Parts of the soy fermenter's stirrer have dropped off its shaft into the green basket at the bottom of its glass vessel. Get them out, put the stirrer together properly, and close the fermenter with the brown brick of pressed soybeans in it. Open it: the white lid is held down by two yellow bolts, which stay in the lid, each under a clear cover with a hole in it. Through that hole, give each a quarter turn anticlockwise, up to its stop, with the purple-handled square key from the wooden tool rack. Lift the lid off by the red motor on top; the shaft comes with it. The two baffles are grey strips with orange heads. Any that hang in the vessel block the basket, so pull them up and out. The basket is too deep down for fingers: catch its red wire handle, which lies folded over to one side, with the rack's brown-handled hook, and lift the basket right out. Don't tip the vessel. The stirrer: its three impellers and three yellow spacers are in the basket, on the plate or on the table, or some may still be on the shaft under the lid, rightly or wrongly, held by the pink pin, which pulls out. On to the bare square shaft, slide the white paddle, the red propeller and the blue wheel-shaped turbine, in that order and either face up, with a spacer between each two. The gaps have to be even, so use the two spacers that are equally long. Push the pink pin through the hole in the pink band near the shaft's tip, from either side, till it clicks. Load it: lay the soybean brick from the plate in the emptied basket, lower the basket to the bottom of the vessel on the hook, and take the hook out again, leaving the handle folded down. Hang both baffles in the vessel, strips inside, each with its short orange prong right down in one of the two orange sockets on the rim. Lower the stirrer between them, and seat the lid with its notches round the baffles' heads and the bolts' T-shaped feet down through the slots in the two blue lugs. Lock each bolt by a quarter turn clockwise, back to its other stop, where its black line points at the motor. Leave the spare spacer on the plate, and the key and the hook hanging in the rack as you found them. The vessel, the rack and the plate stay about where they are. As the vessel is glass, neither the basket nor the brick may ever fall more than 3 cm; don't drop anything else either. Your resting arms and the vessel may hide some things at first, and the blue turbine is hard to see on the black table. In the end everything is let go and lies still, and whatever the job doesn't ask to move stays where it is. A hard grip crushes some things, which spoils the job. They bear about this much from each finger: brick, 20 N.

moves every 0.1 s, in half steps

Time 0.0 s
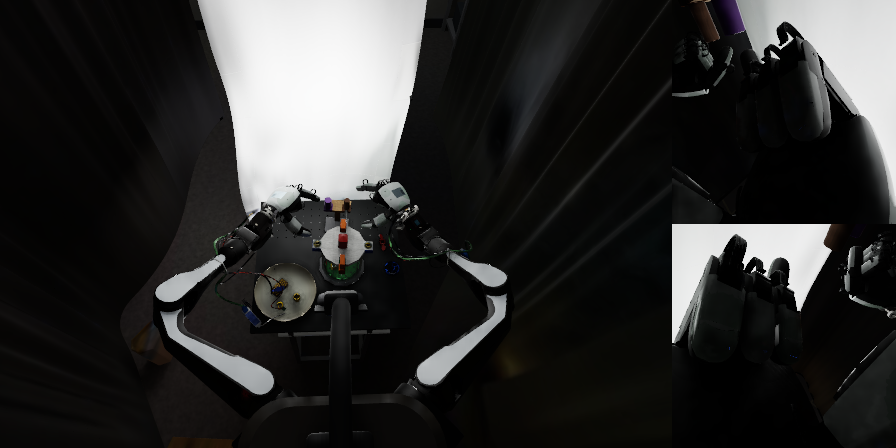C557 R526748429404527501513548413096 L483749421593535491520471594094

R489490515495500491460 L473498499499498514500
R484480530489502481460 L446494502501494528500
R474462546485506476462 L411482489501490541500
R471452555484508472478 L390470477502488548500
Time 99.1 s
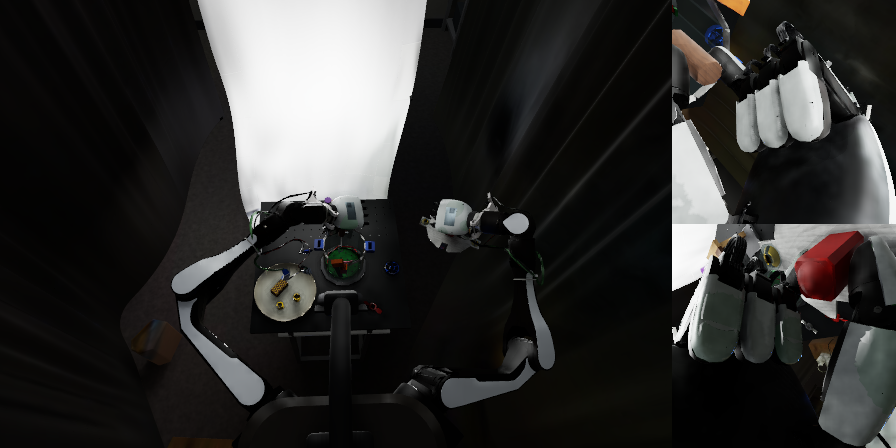C557 R589735399500600499589499454027 L507741404508598481596498527017

L501488502
hold
hold
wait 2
L500498497502488499490
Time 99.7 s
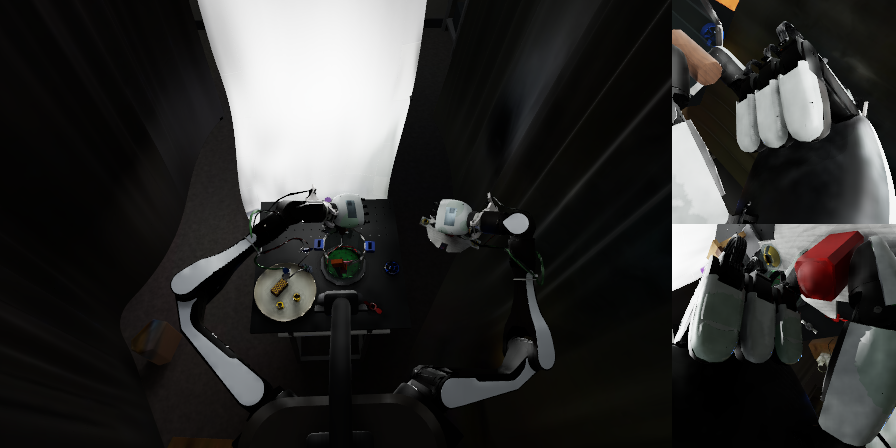C557 R589735399500600499589499454027 L507740404508598481596497528017

L499496496503476497490
L503492495505472496490
L502490493505470496490
L505492493506476498490
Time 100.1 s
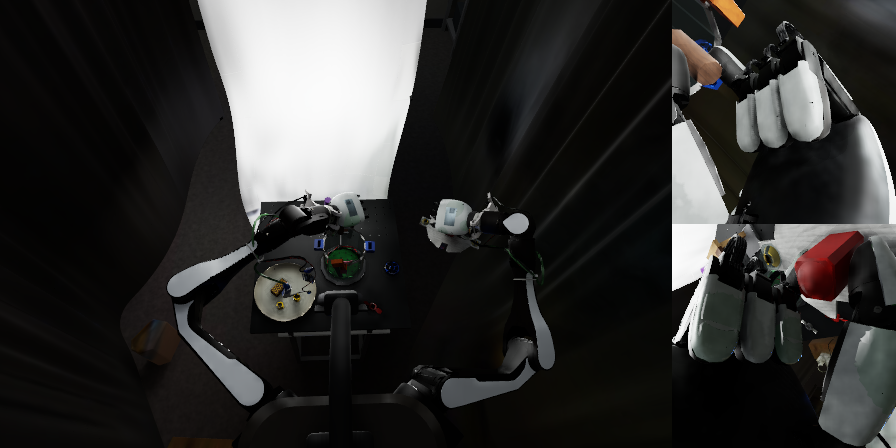C557 R589735399500600499589499454027 L506739404513598485587496549017

L506494492506486498490
L506496492503488497490
L503496495503486497490
L502496493504478499490
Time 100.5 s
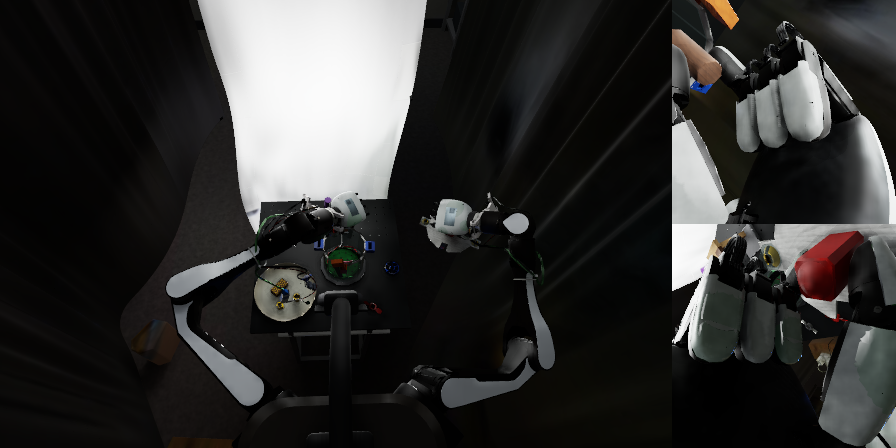C557 R589735399500600499589499454027 L507738404517598489580493560017

L502496490504472499490
L504498486504468499490
L505500485504462499490
L507508483504454502490
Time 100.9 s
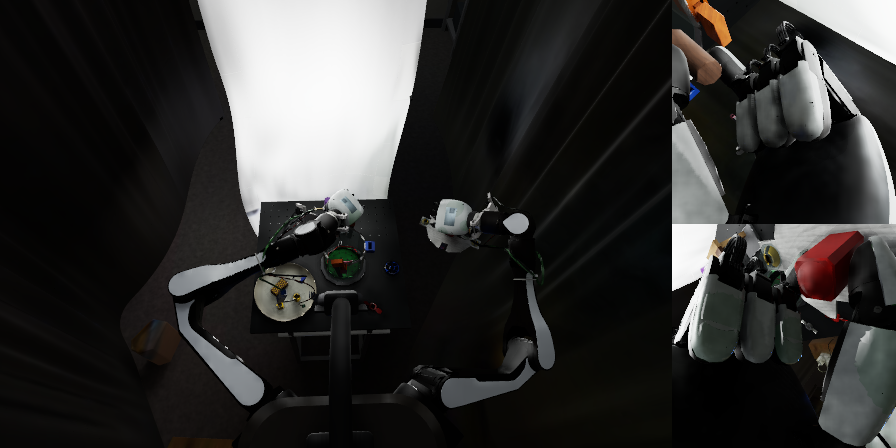C557 R589735399500600499589499454027 L504737404522598499558488581017

L510512481504448502490
L511516480504446499490
L516518478504444499490
L516516481504450502490
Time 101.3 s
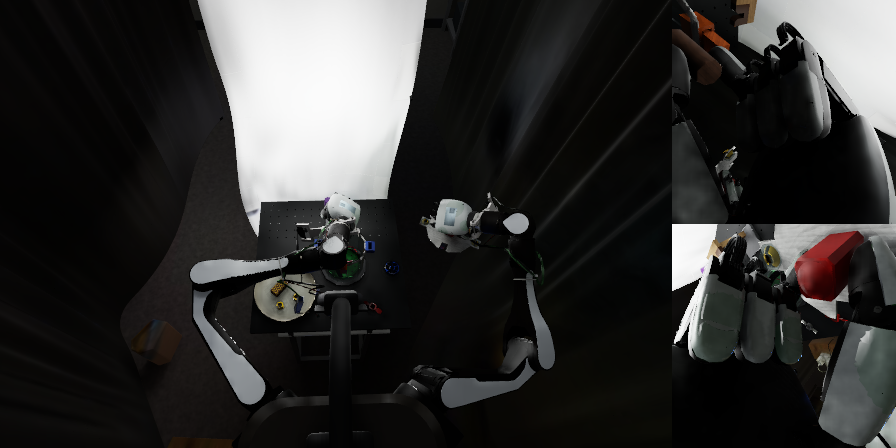C557 R589735399500600499589499454027 L504739402522597511520484597017

L521514482504458502490
L519508489503478500490
L516506494
L510502496
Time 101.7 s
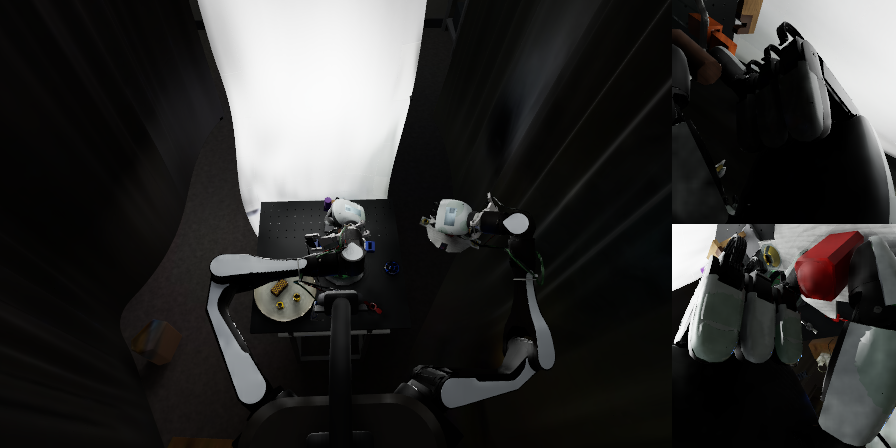C557 R589735399500600499589499454027 L507741400520597516508483598017

hold
hold
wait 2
L497520500495500507490
L493538498489500512490
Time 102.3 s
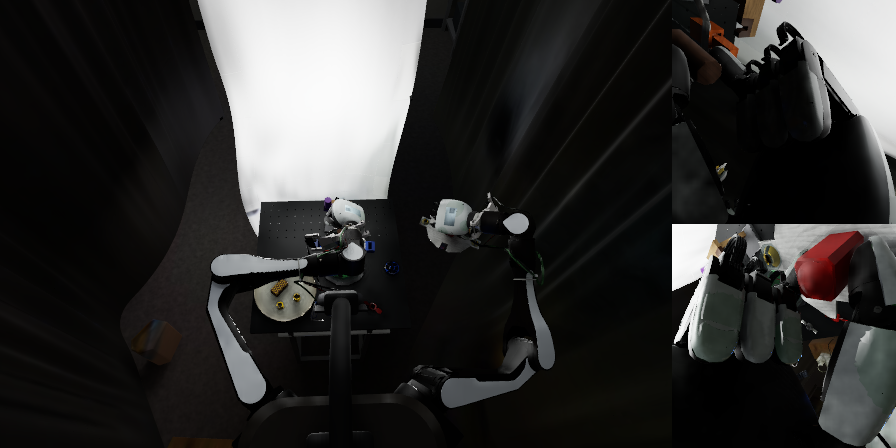C557 R589735399500600499589499454027 L505743400517597514507484599017

L496546501491500508490
L505546503
L505528512
L503512519
